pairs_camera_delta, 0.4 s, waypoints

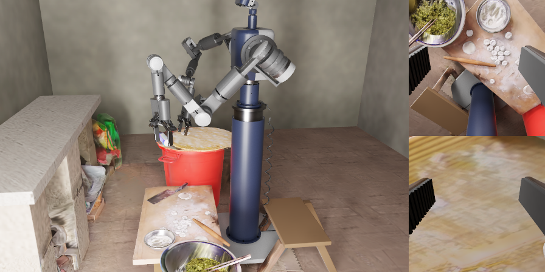R -142 -17 2311, -21 95 23, -51 -30 80, 72. L -170 31 1514, 6 94 33, -73 -18 66, 74. Camera 1084, 0 -94 -34

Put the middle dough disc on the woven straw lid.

R: position x=+6 y=+57 z=-150 rotation rx=-1.0 ry=+15.9 rz=+6.0 grip=+2 | L: position x=+0 y=+0 z=+0 rotation rx=+0.0 ry=-0.1 rz=+0.0
